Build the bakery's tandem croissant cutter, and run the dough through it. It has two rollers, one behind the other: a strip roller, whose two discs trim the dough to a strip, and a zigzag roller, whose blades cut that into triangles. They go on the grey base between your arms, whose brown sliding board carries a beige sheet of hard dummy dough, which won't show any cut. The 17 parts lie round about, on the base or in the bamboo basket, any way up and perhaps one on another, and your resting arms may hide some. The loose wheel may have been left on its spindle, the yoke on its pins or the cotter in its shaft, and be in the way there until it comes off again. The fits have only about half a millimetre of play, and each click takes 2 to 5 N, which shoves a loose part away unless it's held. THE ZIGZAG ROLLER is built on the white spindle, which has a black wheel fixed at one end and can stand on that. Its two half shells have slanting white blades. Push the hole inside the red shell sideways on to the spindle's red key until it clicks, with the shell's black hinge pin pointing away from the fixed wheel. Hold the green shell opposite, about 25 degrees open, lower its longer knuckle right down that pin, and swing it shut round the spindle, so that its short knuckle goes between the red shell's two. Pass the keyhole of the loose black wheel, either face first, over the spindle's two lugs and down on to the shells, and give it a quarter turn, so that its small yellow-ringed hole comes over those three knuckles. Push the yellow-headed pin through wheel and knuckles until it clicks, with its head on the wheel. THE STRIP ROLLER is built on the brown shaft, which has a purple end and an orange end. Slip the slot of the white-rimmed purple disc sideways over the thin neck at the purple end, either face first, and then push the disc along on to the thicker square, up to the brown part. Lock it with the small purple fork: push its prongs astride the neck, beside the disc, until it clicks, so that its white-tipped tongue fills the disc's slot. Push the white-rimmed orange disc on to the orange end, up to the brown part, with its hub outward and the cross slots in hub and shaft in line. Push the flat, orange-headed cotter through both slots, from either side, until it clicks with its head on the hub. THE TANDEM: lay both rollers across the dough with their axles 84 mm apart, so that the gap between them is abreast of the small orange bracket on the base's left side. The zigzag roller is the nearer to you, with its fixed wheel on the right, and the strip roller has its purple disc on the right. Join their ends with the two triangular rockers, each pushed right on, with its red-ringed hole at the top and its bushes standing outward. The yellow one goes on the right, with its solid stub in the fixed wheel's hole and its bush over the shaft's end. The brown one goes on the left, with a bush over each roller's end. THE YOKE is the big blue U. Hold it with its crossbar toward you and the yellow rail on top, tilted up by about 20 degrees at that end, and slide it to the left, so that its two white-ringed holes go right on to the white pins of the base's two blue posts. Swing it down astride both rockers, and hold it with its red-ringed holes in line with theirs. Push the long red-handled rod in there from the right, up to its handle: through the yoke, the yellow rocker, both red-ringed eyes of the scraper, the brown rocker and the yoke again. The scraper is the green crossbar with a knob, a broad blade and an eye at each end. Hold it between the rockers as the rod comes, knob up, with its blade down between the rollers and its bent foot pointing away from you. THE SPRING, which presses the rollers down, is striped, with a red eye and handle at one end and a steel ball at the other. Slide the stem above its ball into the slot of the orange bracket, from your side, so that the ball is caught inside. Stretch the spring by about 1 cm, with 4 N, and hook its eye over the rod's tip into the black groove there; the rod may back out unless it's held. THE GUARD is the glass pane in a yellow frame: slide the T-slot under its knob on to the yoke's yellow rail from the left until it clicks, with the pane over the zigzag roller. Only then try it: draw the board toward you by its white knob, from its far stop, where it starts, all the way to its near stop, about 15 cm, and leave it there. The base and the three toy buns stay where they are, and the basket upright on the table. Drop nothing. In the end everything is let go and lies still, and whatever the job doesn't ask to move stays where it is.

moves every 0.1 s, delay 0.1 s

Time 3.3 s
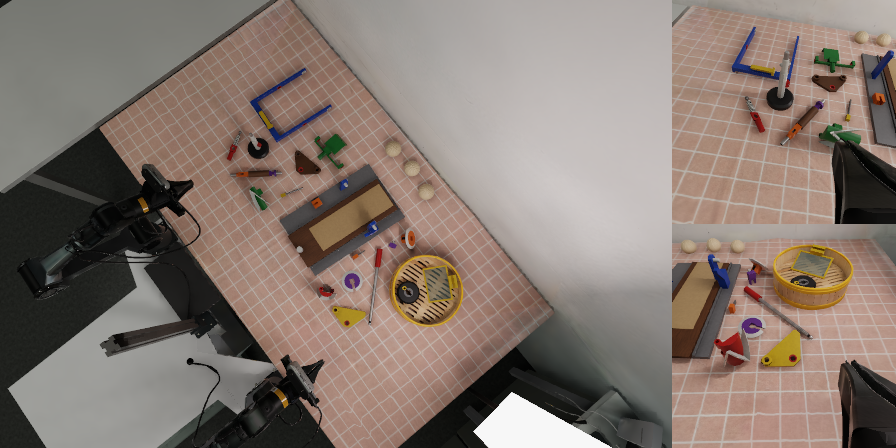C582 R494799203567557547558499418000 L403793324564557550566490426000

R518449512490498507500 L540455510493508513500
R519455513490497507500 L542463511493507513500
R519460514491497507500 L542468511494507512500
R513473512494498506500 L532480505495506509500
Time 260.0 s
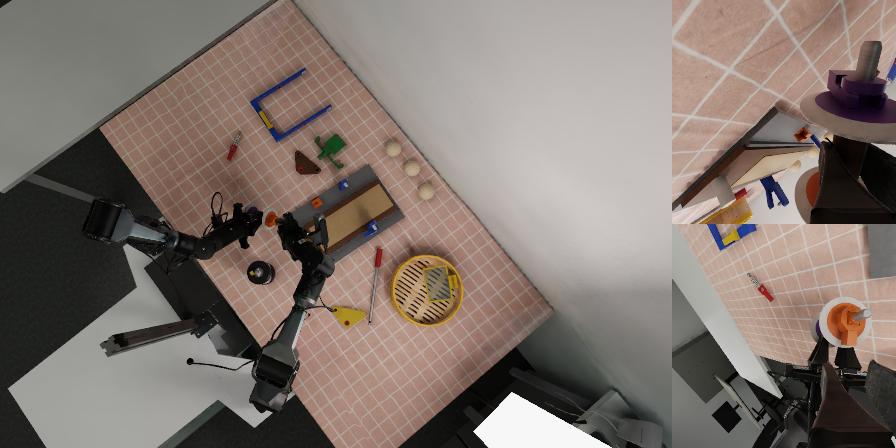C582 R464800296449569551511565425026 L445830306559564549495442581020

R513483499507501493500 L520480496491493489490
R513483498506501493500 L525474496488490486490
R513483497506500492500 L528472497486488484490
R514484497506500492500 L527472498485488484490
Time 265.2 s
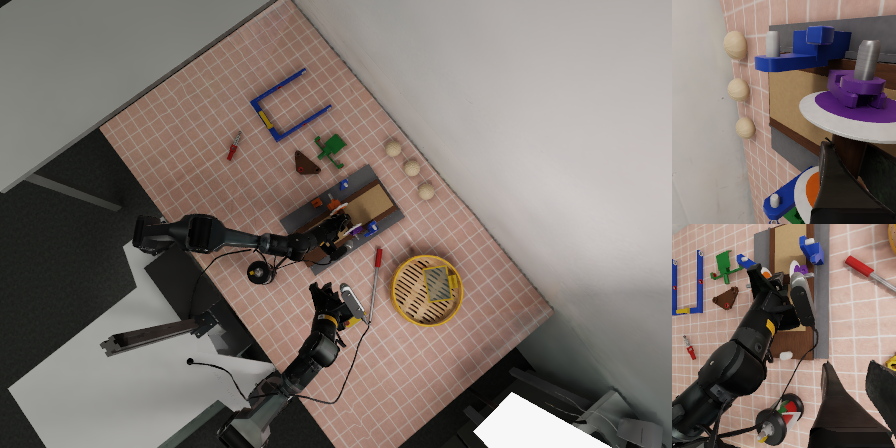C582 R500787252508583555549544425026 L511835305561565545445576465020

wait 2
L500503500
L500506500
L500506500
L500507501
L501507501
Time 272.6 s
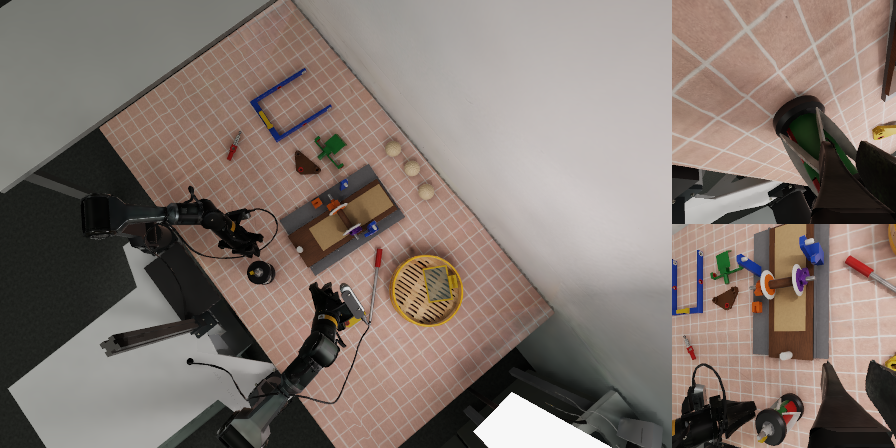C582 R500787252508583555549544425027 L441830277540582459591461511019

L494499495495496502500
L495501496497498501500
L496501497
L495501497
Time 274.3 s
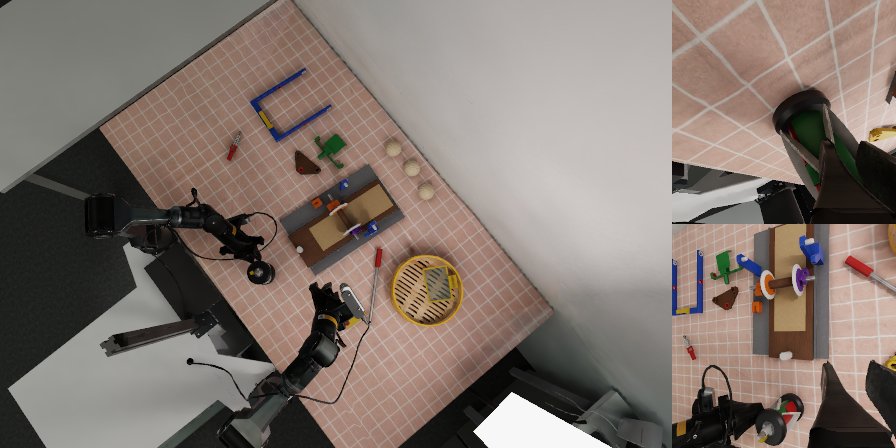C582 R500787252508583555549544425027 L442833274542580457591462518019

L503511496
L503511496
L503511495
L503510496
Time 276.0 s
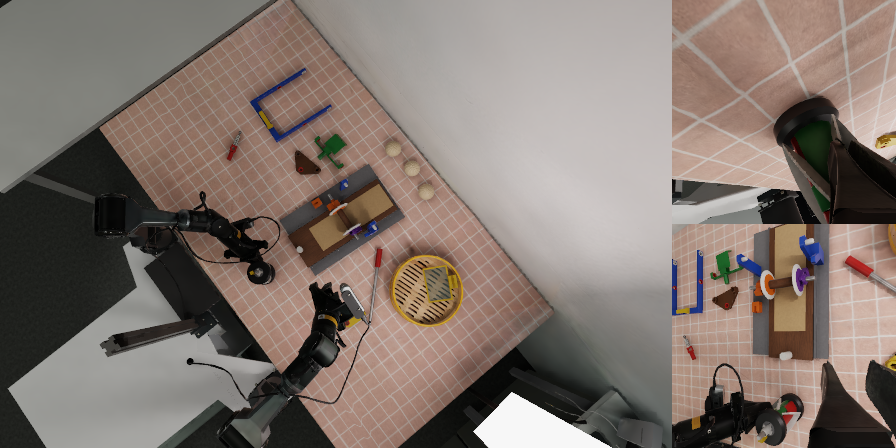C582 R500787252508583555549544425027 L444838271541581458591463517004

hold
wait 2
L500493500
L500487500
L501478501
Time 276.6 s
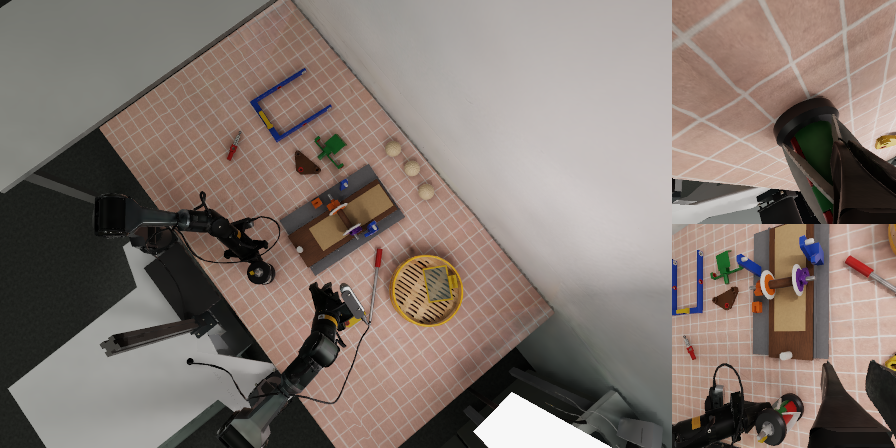C582 R500787252508583555549544425027 L444838272541581458591464518002

L502469500
L503472498
L503479498
L503486498
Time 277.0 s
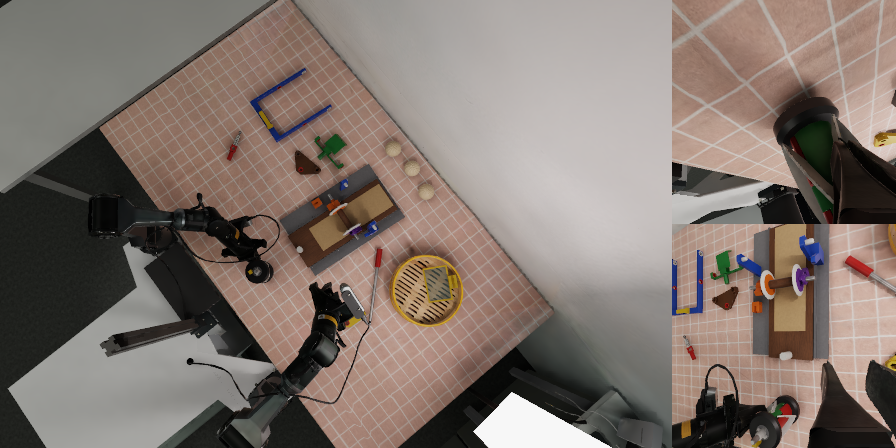C582 R500787252508583555549544425027 L443833272539583459592465517002

L504487498
L504487498498501497499
L504487498498501497499
L504490499
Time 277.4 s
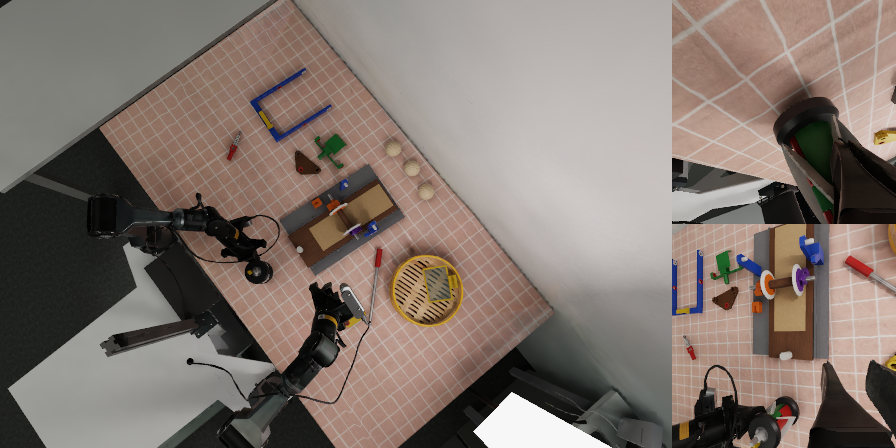C582 R500787252508583555549544425027 L443832272539582458592465517002

L504493499
L502496500
L501498500
hold
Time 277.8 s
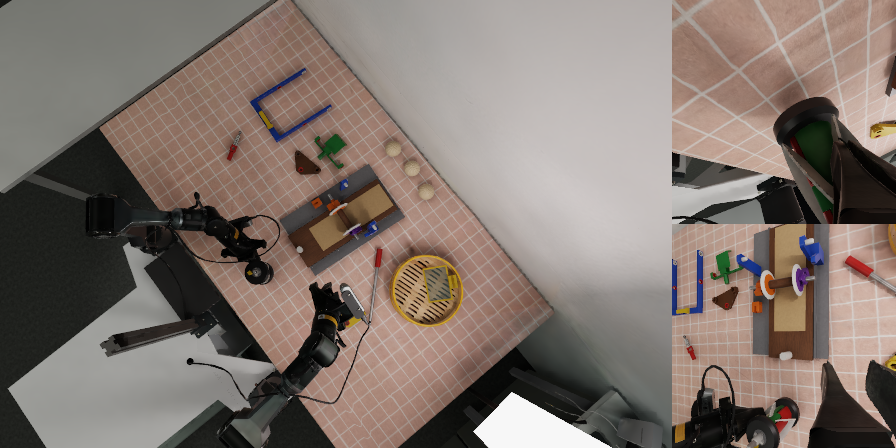C582 R500787252508583555549544425027 L443830271540581457592464516002

hold
hold
hold
R504503502499499497500 L505497506505502497499
R508506504499497494500 L510493512509504493499
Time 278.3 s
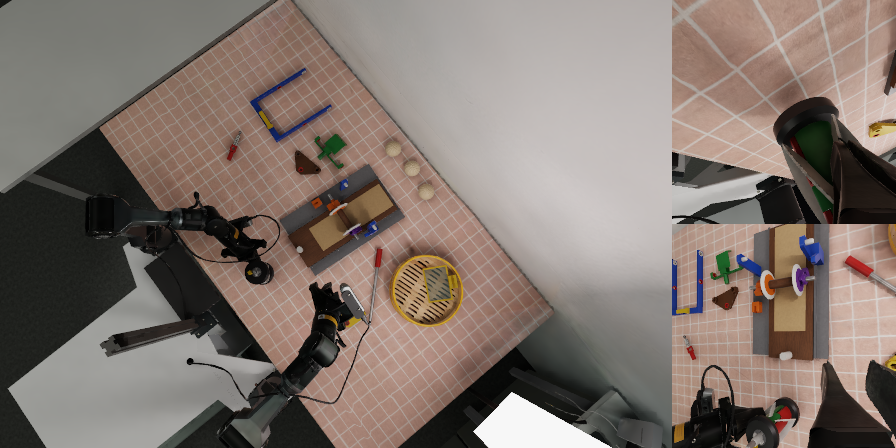C582 R500787252508583554550544425027 L444830271540581457592463516002

R513510506499494490500 L516489519514506489499
R516513508500492486500 L519487524518508486499
R517514509499491484500 L522486527521508485499
R518513509499491484500 L523485529522508484499
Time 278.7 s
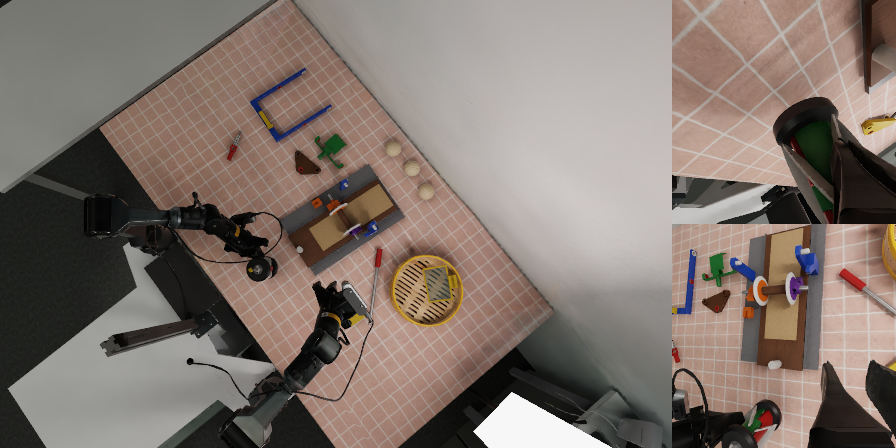C582 R504791253514583554557538427027 L447827276545582464588453504002

R517511509499490484500 L523484530522508485499
R516511509499490484500 L524483530522508485499
R515510509499490483500 L524482530523508485499
R514509509499490483500 L524481529523508484499
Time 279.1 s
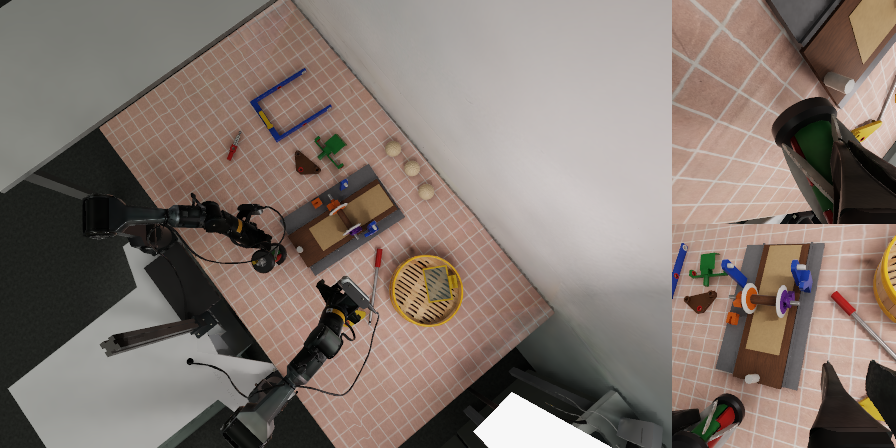C582 R510795255522581554570526433027 L453823284553581476580442484002

R514508509498490484500 L523479529524508485499
R513508508498490484500 L523478529524508485499
R512508508498490484500 L523477529524509486499
R511507508498490484500 L523477528524509486499
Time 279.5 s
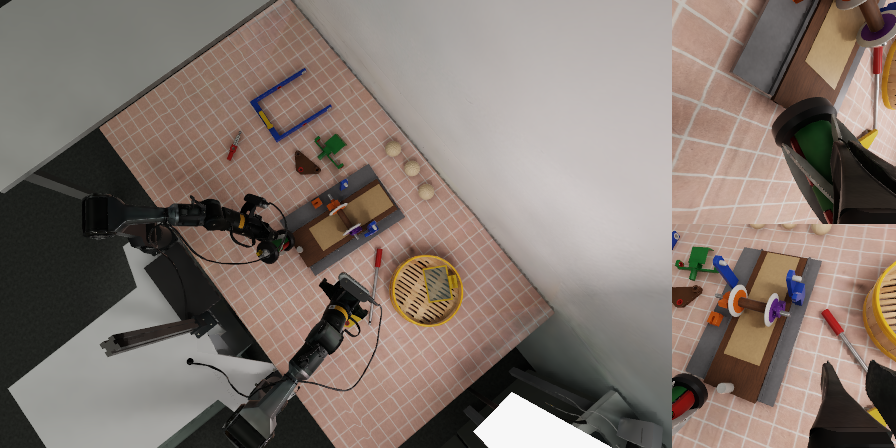C582 R514798257530578555579512440027 L459819291561578487570439462002

R511506508498490484500 L523477526525509486499
R510505508498490484500 L523478526525509486499
R509505508497490484500 L523478525525509487499
R509505509497489484500 L523478524525509487499
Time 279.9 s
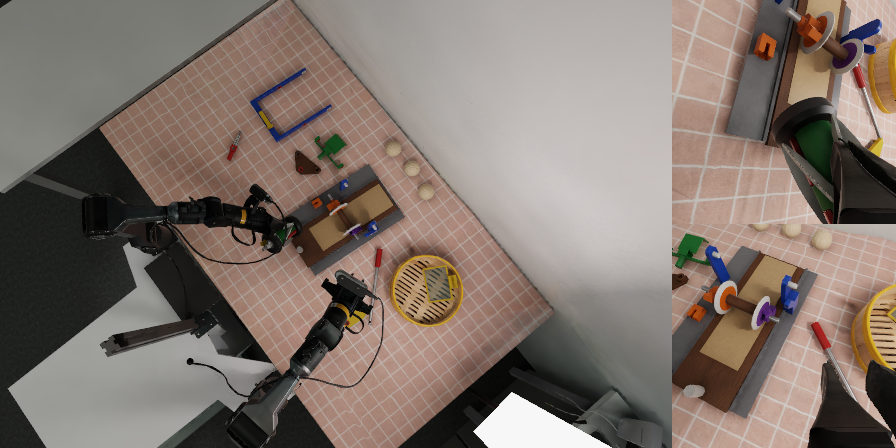C582 R518801258536575556586497449027 L464813298569573497557444440002

R508505508497489484500 L523479523525509488499
R507504508497489484500 L522480521526509489499
R506503508498490484500 L522480520526510489499
R506503509498490484500 L522480518526510489499
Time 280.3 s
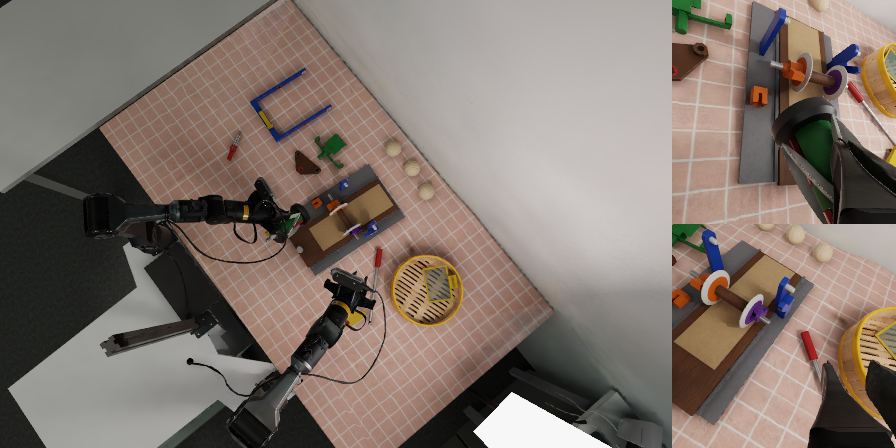C582 R520804260541571558589481460027 L469809304575566506545456422002

R505503509498490484500 L522480516526511490499
R504502509497489484500 L522480514526511490499
R503502508497489484500 L522481513526512490499
R502502508497489484500 L522482511526512490499
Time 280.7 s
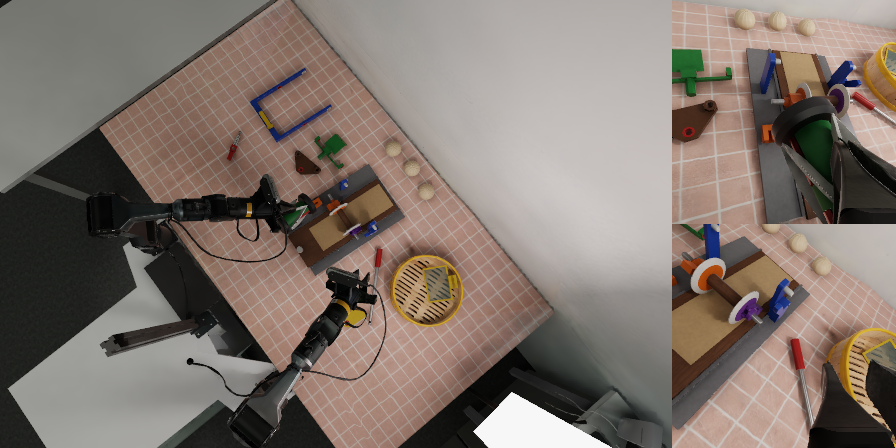C582 R522806262546566560589465470027 L473806309579560512533475409002

R502502508497490484500 L522483509525513491499
R501502509497490484500 L521483507525513491499
R500501509498490485500 L521483504525514491499
R499501509498490485500 L520484503525514491499
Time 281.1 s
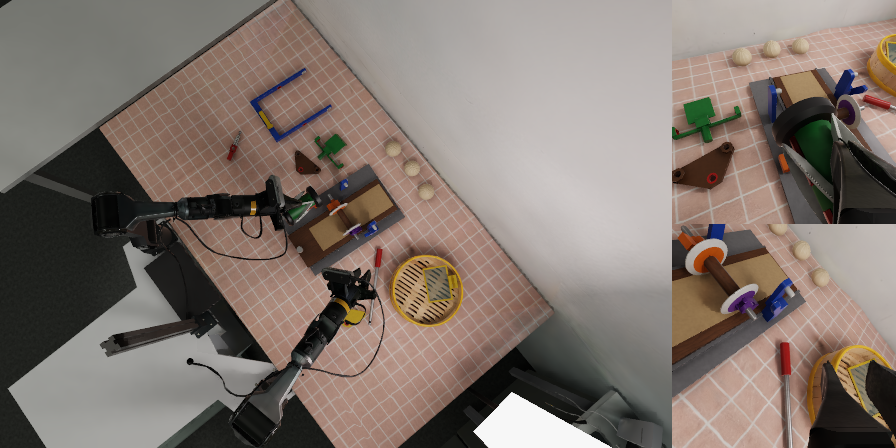C582 R523807264550560562584449483027 L478804312583553515519497402002

R498501509498489485500 L520486500525515492499
R497501509497489485500 L520487498525516492499
R496501509497489485500 L519488496524517492499
R496502509497489485500 L519489494524517492499
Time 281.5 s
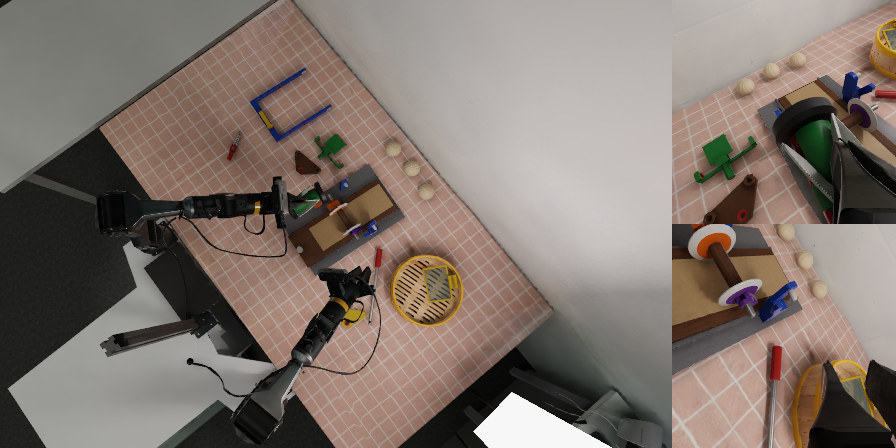C582 R523809266551555566577436494027 L482804314587547515505522403002

R495502509498489485500 L518491491523518493499
R494501509498490485500 L517493488523518493499
R493501509499490486500 L516495486522519494499
R493501508499490486500 L516496485523519494499
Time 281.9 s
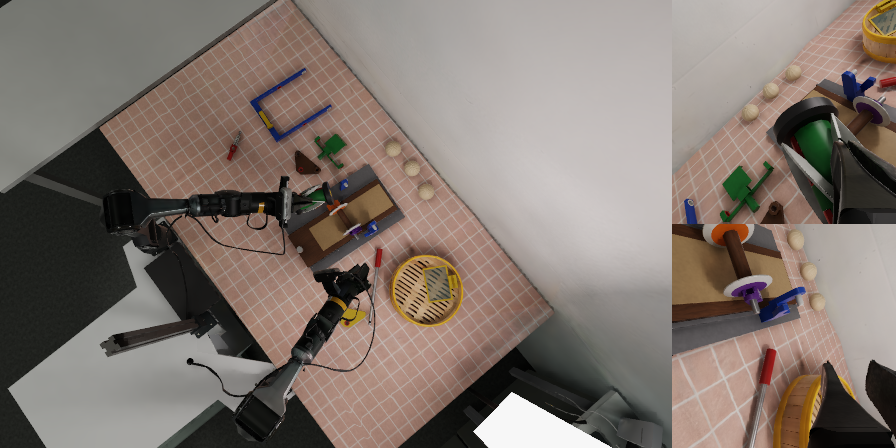C582 R522811268551550570565424507027 L485804313590543511490544411002

R493501508499490486500 L514498484521519494499
R491501508498490485500 L513499482522520494499
R490502508498489485500 L512501481521521494499
R490502507498489485500 L511503479520521495499
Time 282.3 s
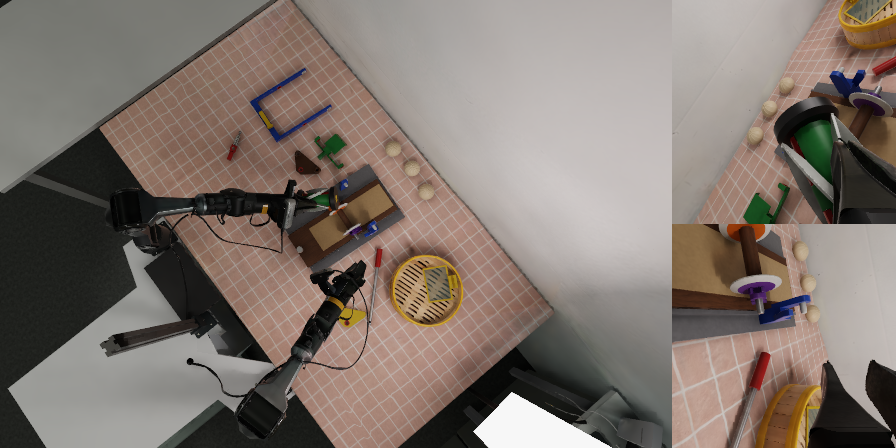C582 R520812269550545574551416516027 L488807311591540504476563426002

R489502507499490486500 L509504478520522495499
R488502507499489485500 L508505477519522495499
R486502507499489485500 L506506476519523495499
R485503507499489486500 L505508475518523495499
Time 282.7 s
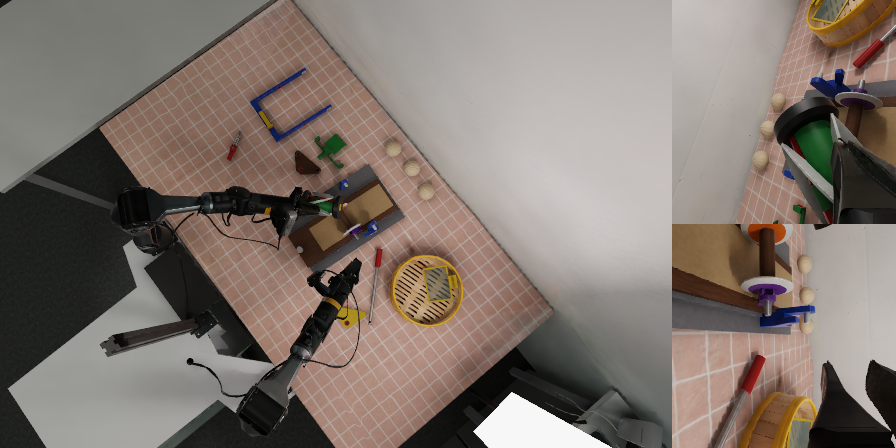C582 R517814271548539578535410524027 L490811307591540494463577447002

R484503506499489486500 L503510474517524495499
R484503506499489486500 L501511473516524495499
R483503505499489485500 L499511473516524495499
R482503505499488485500 L498512472516525495499
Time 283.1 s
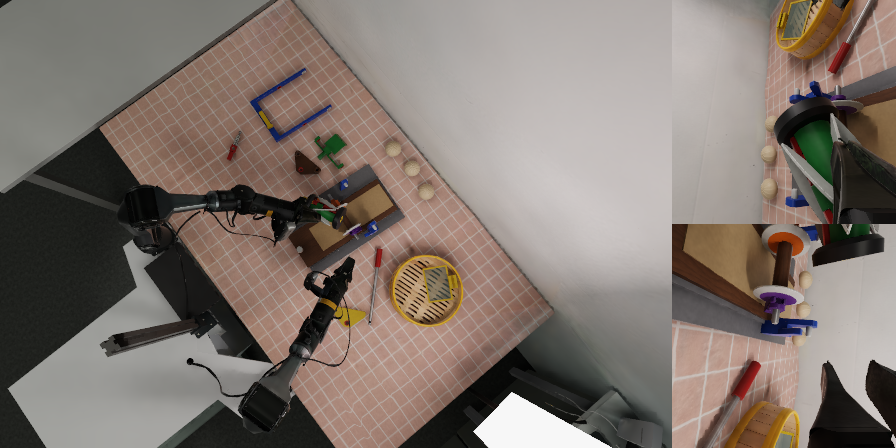C582 R512816272544535583518406529027 L490816301589541482455585472002

R481504504499488485500 L496513472515525496499
R480504504499488486500 L494514472514525496499
R478504503500488486500 L491514473513525496499
R477505502500488486500 L489515473512525496499
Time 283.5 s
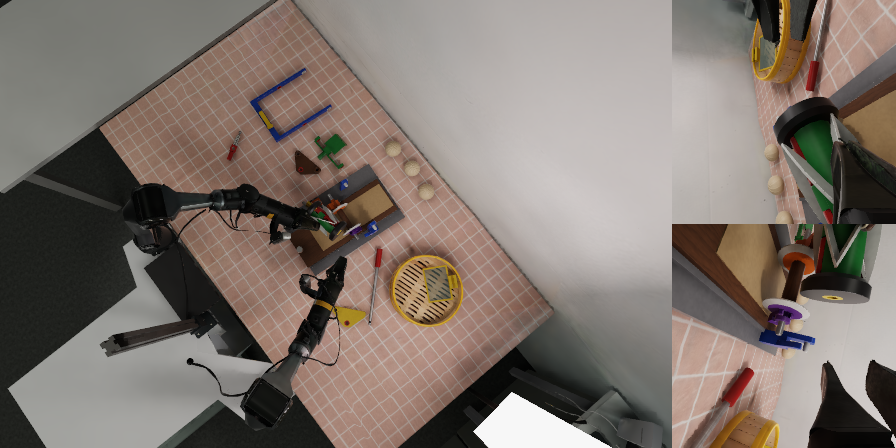C582 R507819272539530587499406533027 L489821296584544469453588498002

R479504501501490487500 L491516477509521496499
R482503501501491490500 L493515481505516497499
R485501501501493492500 L495513485502512497499
R488500501501495495500 L496508488501509498499
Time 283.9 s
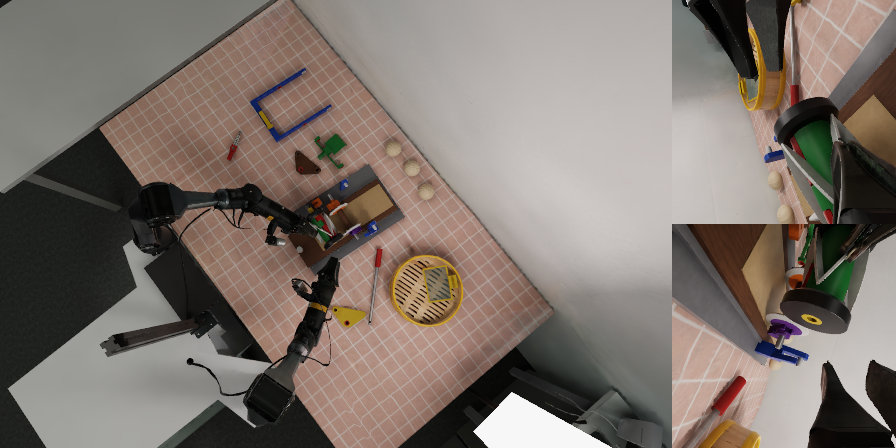C582 R502821272533527591483407533027 L487827291579546460456588516002

R491500501501496496500 L497506490499507498499
R492499501501497497500 L497506490498505498499
R492500501501497497500 L497507490498505498499
R492500500501497497500 L498507490497504499499
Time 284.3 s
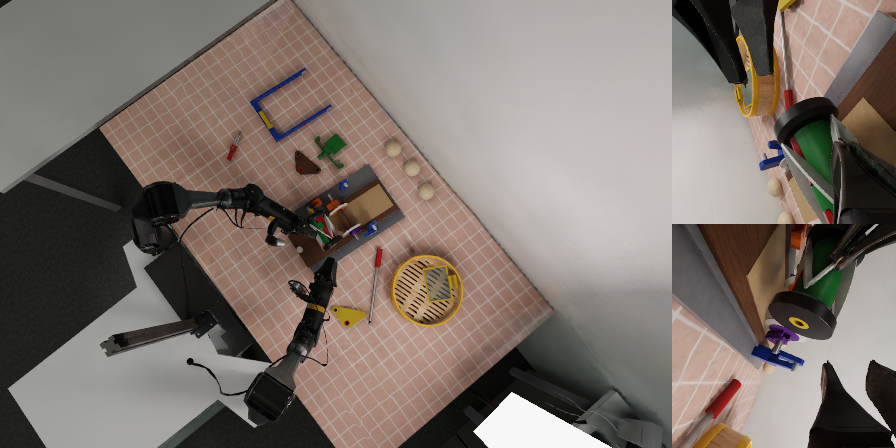C582 R500821272531525592478408533027 L487830291578547458458588520002

R492500500501497497500 L497508490496504499499
R493499501501497498500 L496507490496504499499
R494499501 L496504490496504499499
R495499501 L496502490497504499499
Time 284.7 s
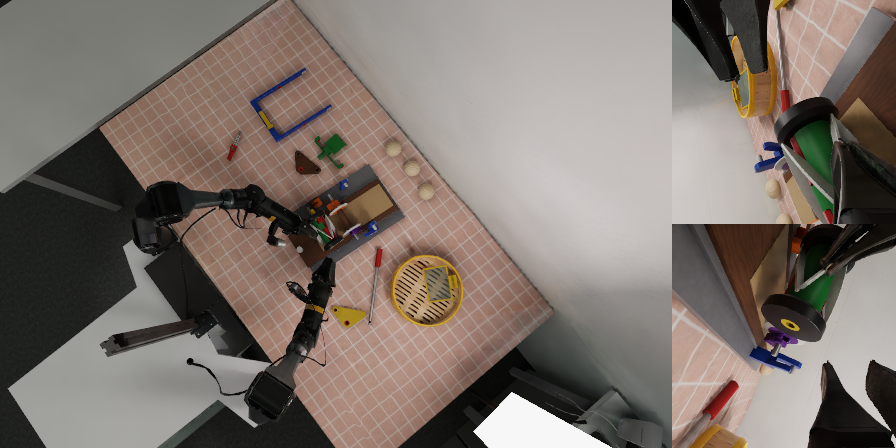C582 R498822272529525592475409532027 L487832291578547458458588520002

R496499501 L496501490496503499499
R497499501 L495500490496503500499
R497498501 L495500491496503500499
R497499501 L495501491496504500499
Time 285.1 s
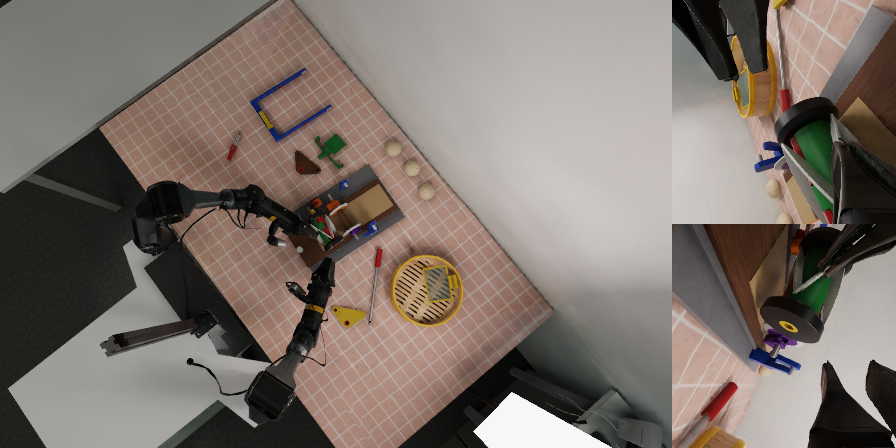C582 R498822272529524593474409532027 L487833291578546458458589520002

R498499500 L496500492497503500499
L497501494498502500499
L498501496
L499501498
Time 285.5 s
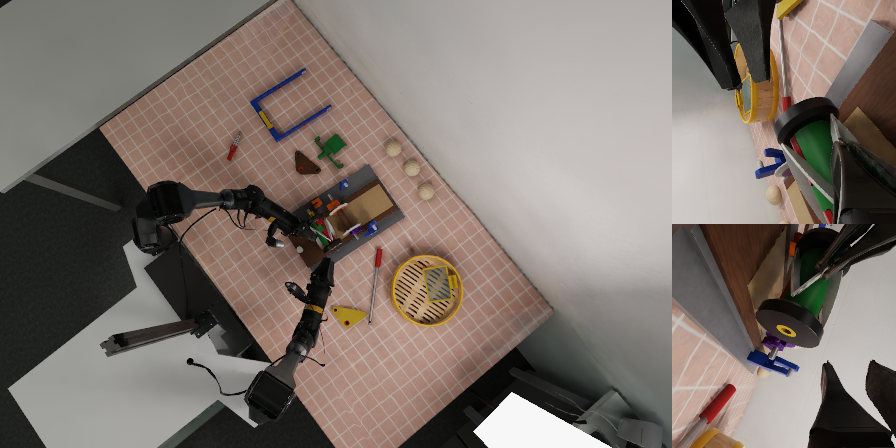C582 R497821272528524593474409531027 L486833289577545455459589519002

hold
hold
L499503500500501499499
L499506501500502498499
L498507500501502497499
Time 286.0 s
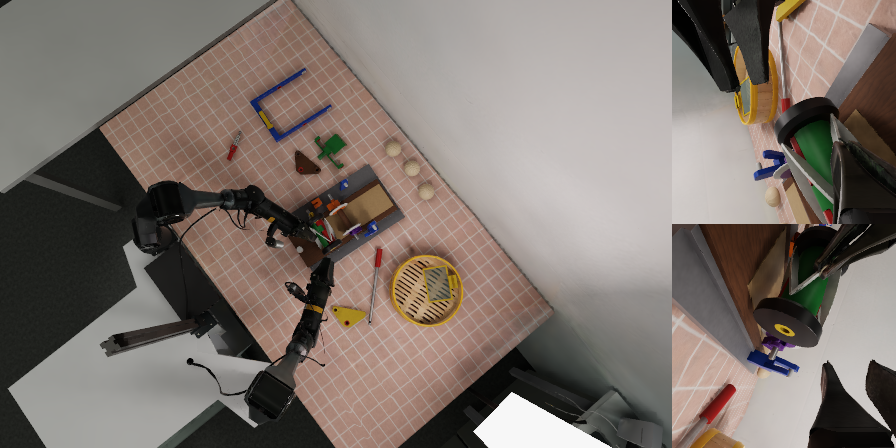C582 R497821272528524593474409531027 L486833288577545454459589519002

L499507501501501497499
L500506502
L501503501
L501502501
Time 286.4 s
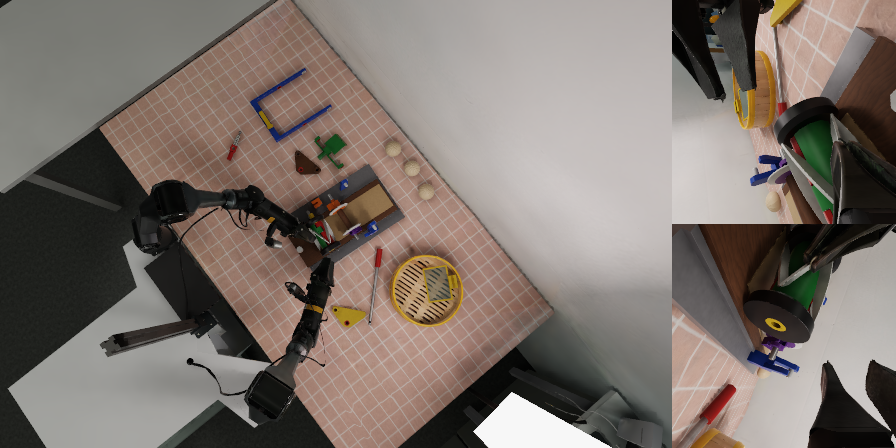C582 R497821272528524593474409531027 L485836288577543453462590520002

hold
hold
hold
hold
hold
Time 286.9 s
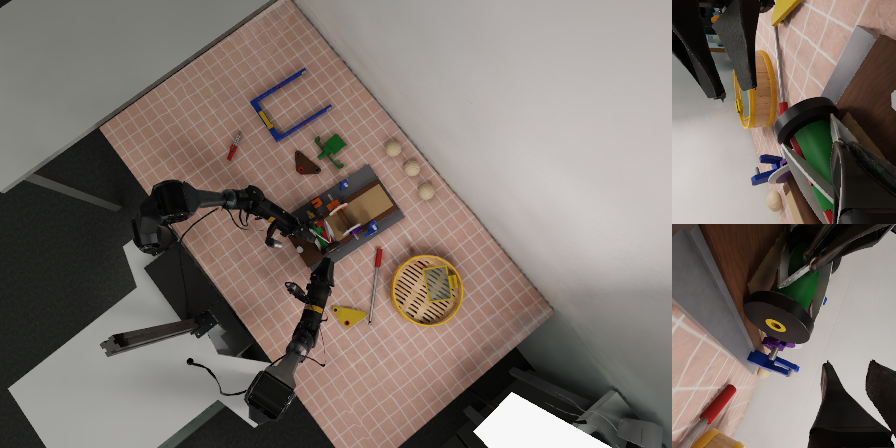C582 R497821272528524593474409531027 L485836288577543453463590520002

hold
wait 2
L500500499
L500500498
L500500499500501500516
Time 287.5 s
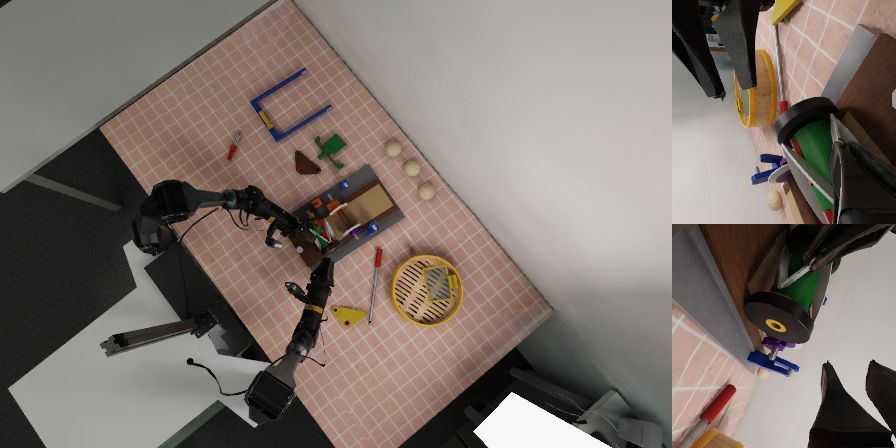C582 R497821272528524593474409531027 L485836288577542453463591520002

L500500500500501500516
L500500500500500500511
L500502501
L500503502
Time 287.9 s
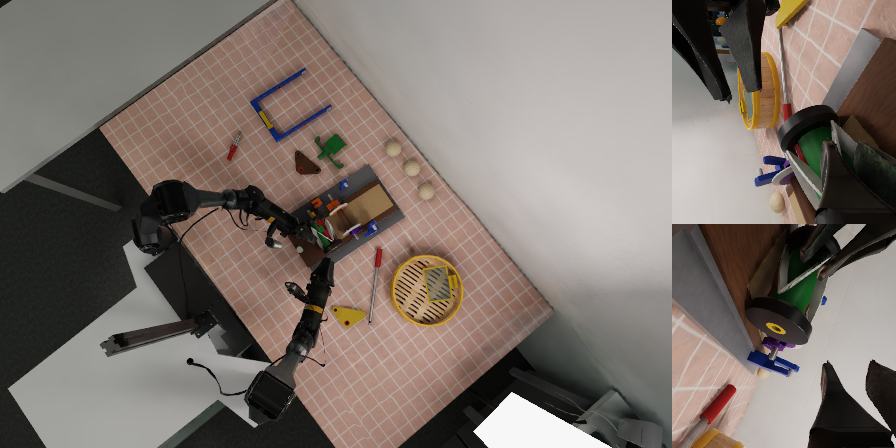C582 R497821272528524593474409531027 L485835288577541452464591519017

L500503502
L500503502
L500503502
L500503502
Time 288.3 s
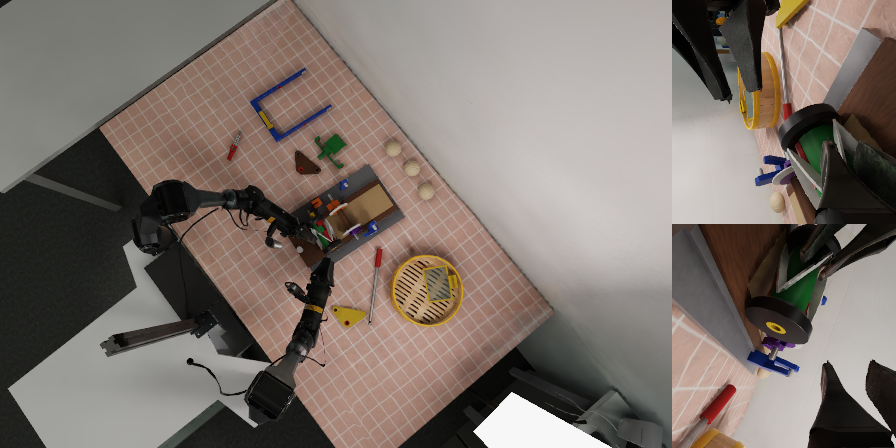C582 R497821272528524593474409531027 L485835288577541452464591519017

L500502501
hold
hold
hold
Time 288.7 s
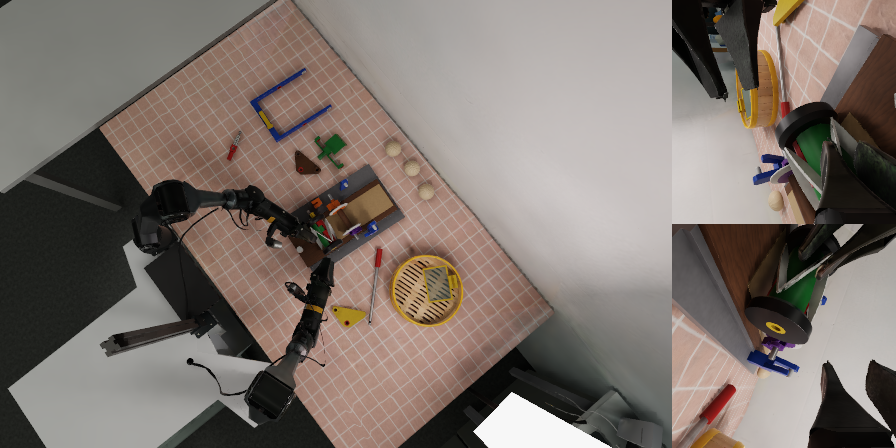C582 R497821272528524593474409531027 L485835288577542453463591520017

hold
L500500500500500501483
L500500500500500501483
hold
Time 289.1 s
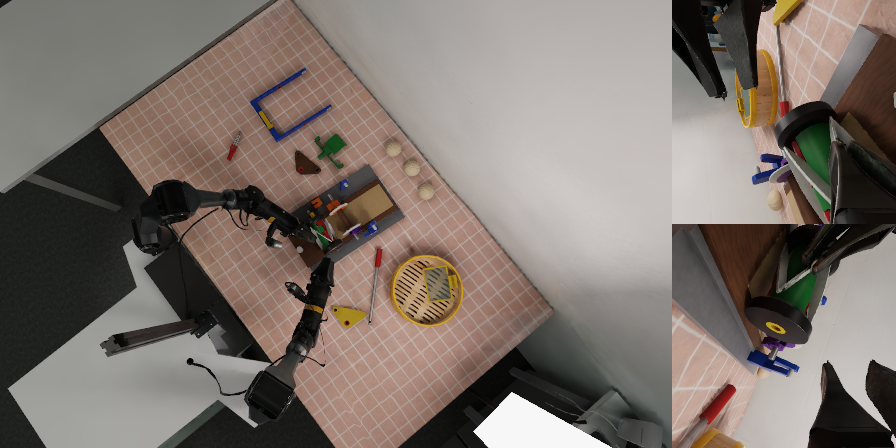C582 R497821272528524593474409531027 L485836288577542453463591520002

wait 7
L499500500500501499500
L498500500
L497500500500503500500
L496500499500504500500
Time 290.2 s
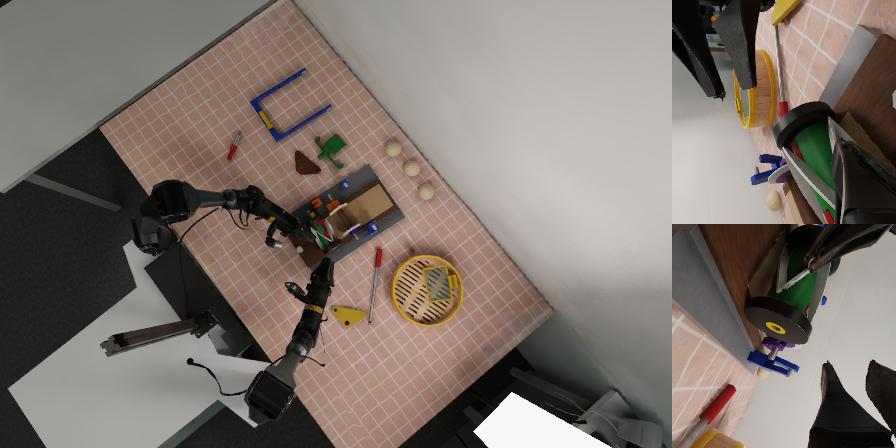C582 R497821272528524593474409531027 L485836288577543453462590520000

L497499498499503499500
L498498497
L499498497
L499499497
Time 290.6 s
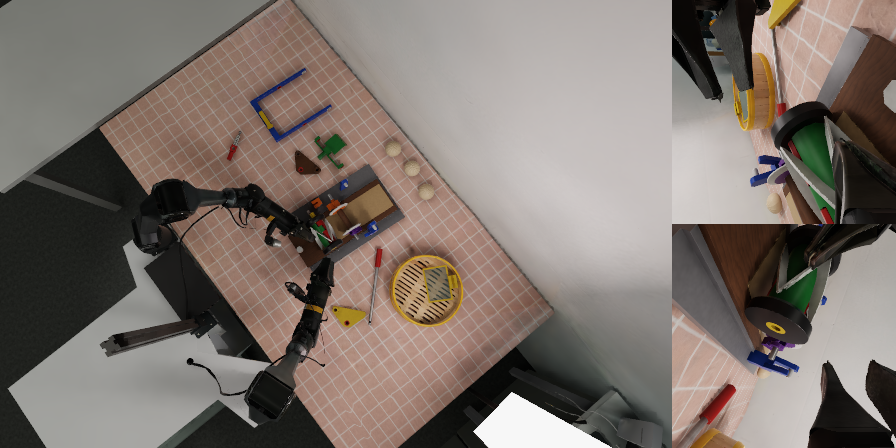C582 R497821272528524593474409531027 L485836289576543451462590522000

L499499497
L500500498
hold
hold
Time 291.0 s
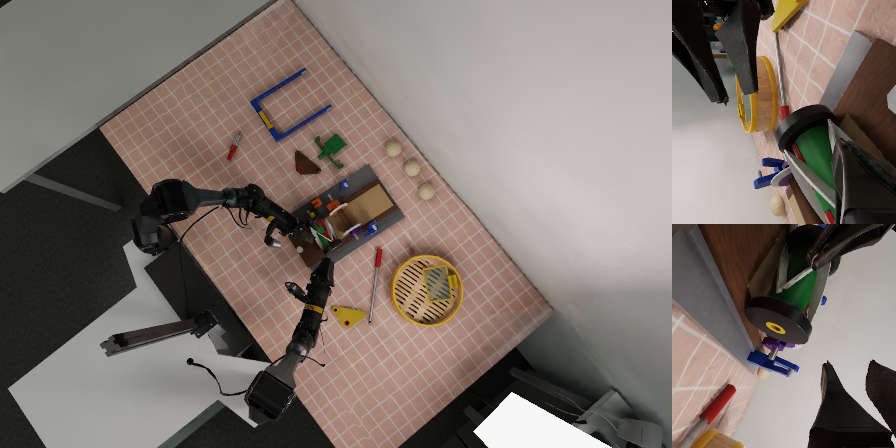C582 R497821272528524593474409531027 L485835288576542450464591521000

hold
hold
hold
hold
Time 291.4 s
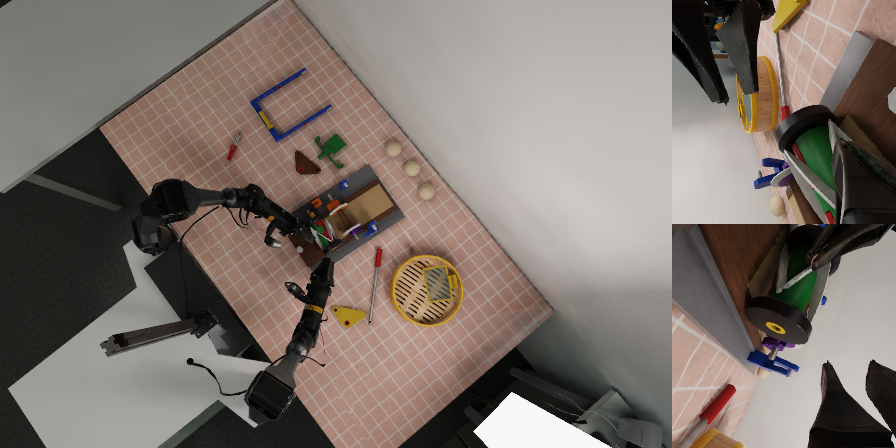C582 R497821272528524593474409531027 L485835288576542450464591521000

hold
hold
L499500500501501500500
L499499500501502500500
hold
L499500501500503500500
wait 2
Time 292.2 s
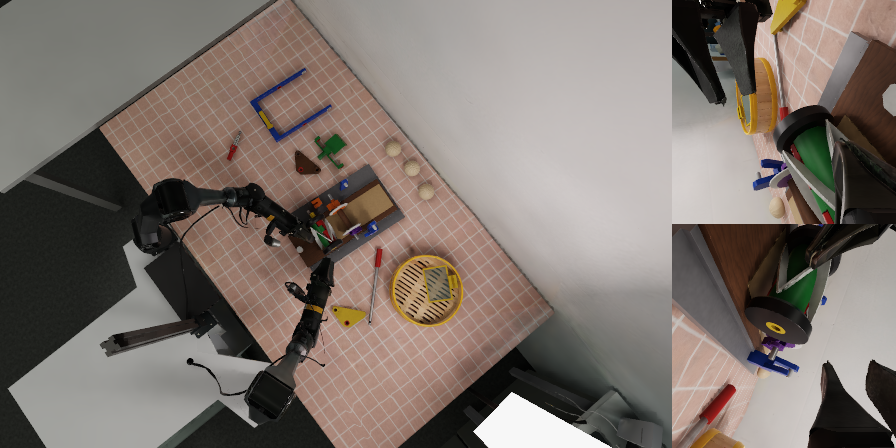C582 R497821272528524593474409531027 L484836288575542449464591522000

hold
hold
hold
hold
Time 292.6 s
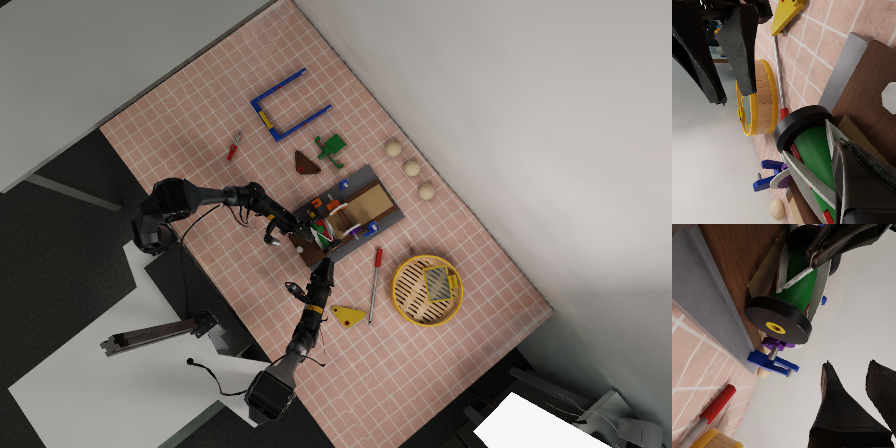C582 R497821272528524593474409531027 L484836288575542448464591522000

hold
L500500500500501500500
L500499500
L500499500500502500500
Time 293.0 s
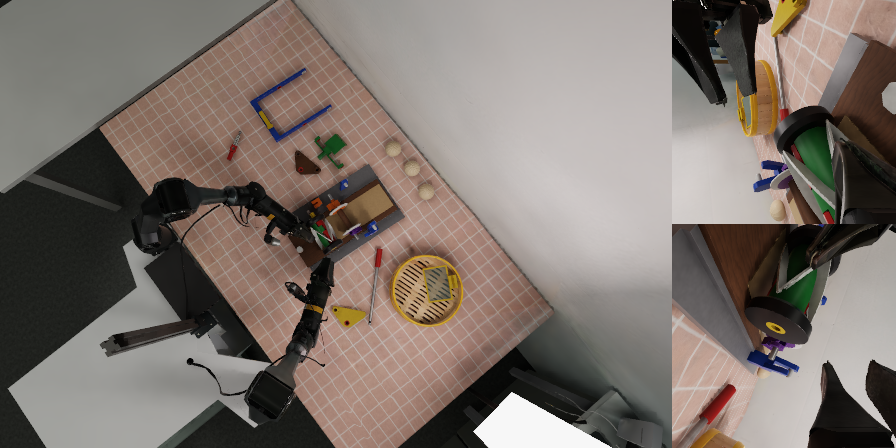C582 R497821272528524593474409531027 L484835288574542448465591522000

L500500501500503501500
hold
hold
hold
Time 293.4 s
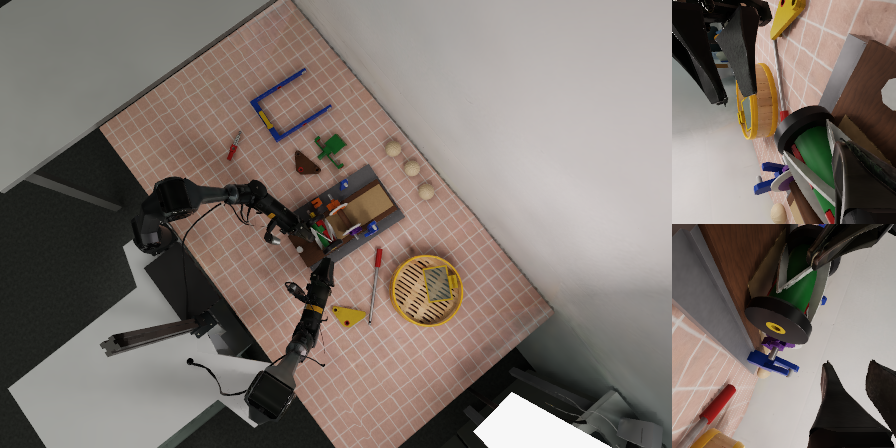C582 R497821272528524593474409531027 L484835289573542446465591523000

hold
hold
R504499496500502501500 L491495505
R507498492499504502500 L483490511501499500500
R510491491500505502500 L486480501507495500518
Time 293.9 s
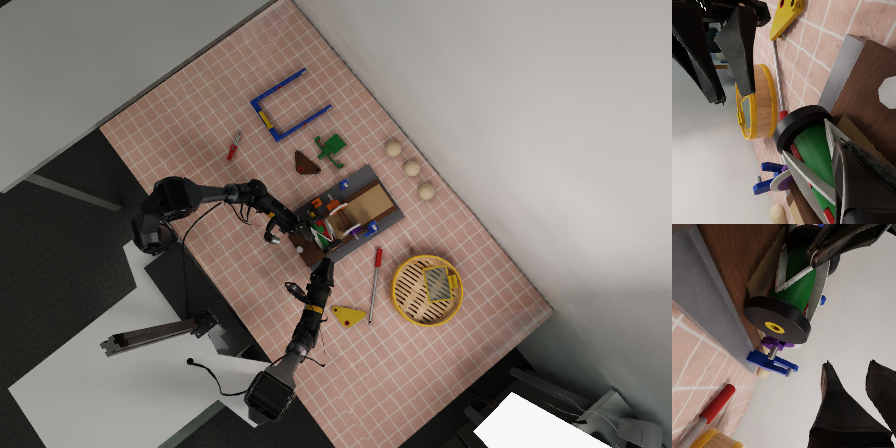C582 R497821272528523593474408531027 L483835290572542446464591523000

R514485491501506503500 L492472488512492501518
R515478493504506503500 L501471488513486502513
R515472496506506502500 L507473496511480502500
R514466500508504501500 L507479509507476503500
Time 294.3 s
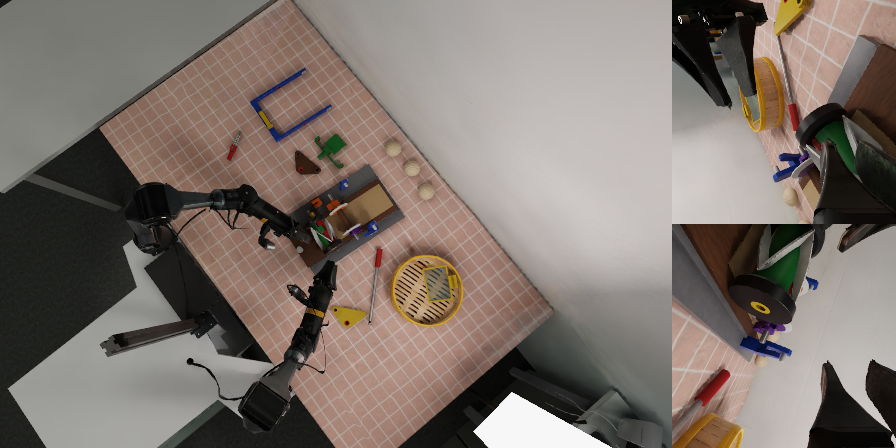C582 R500815269533521592478407529027 L482826287577548457463588531018

R513463502509504500500 L506482517504474504500
R513462502509503500500 L502486523500473504500
R512463501509503500500 L500488525499473505500
R512462500509503500500 L498490527497474505500
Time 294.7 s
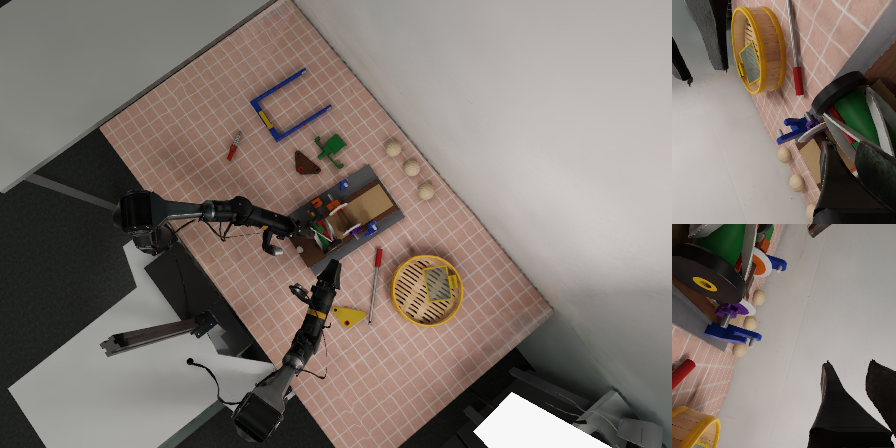C582 R503803270536511593479404519027 L485820292584551481453585523018

R511462500508503499500 L497492527496475506500
R511462499508503499500 L497492526495475505500
R512462498508503499500 L496491525494476505500
R512463497508503499500 L494493523493476506500
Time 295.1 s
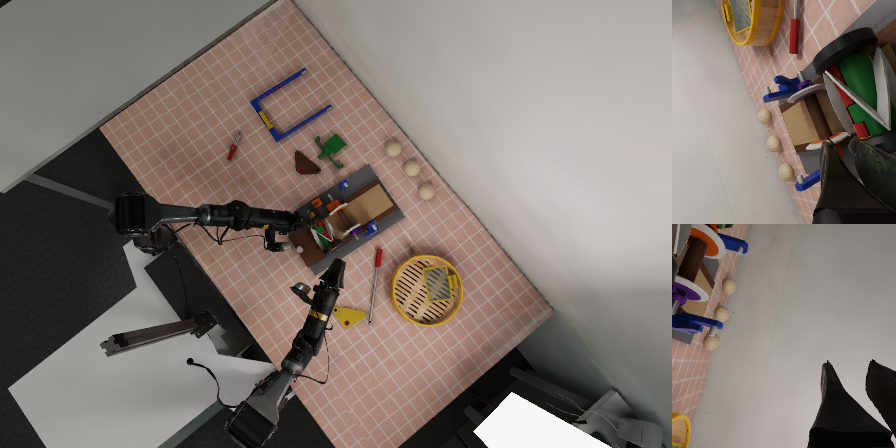C582 R506790270538500593478403509027 L484819300582557501443582506018

R512463496508503499500 L493495522492477507500
R513463494508504499500 L491498518491478508500
R513463493508504499500 L490500515490479508500
R515463492507505499500 L490502511489480509500
